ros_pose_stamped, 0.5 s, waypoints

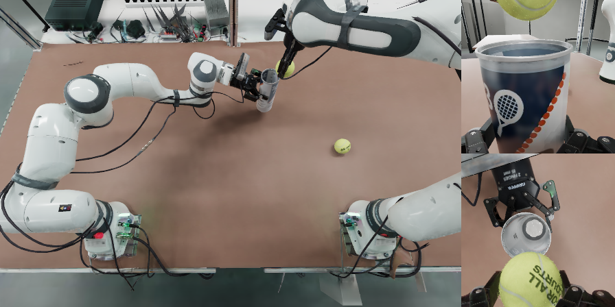R 514 -178 315, -2 4 -100, 88 -47 -3, 67. L 521 -141 176, -24 -94 -25, -97 25 0, 74. Camera -54 19 936, 35 1 -94, 0 -100 -1
right_pose: {position: {x: 0.5138, y: -0.1785, z: 0.3147}, orientation: {x: -0.857, y: -0.515, z: -0.004, w: 0.022}}
right_gripper: {position: 0.0670}
left_pose: {position: {x: 0.5210, y: -0.1411, z: 0.1764}, orientation: {x: 0.485, y: -0.625, z: 0.375, w: 0.483}}
left_gripper: {position: 0.0744}

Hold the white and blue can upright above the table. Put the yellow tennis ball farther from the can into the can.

right_pose: {position: {x: 0.5080, y: -0.1687, z: 0.3183}, orientation: {x: -0.864, y: -0.504, z: -0.002, w: 0.000}}
right_gripper: {position: 0.0270}
left_pose: {position: {x: 0.5210, y: -0.1413, z: 0.1765}, orientation: {x: 0.486, y: -0.624, z: 0.376, w: 0.483}}
left_gripper: {position: 0.0344}
